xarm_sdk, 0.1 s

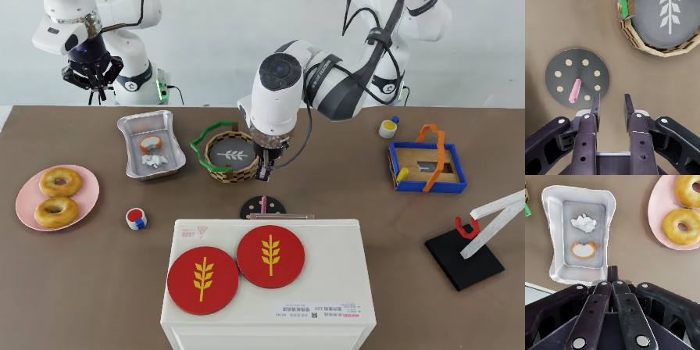R 357 -369 244, -2 -2 -100, 37 -93 1, 0. L 479 3 117, -15 -3 -99, -96 25 14, 28. Camera 1059 -40 887, -59 4 -80, 2 100 3
right.set_servo_cartesian([356.9, -369.0, 243.9, 179.5, 1.3, 21.6])
right.set_gripper_position(0)
left.set_servo_cartesian([478.7, 2.7, 117.3, 171.9, -3.7, -104.1])
left.set_gripper_position(268)

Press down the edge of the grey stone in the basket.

right.set_servo_cartesian([349.3, -276.8, 222.1, 179.8, -0.1, 42.1])
left.set_servo_cartesian([443.3, 1.7, 114.3, 160.1, -13.7, -79.2])
left.set_gripper_position(264)
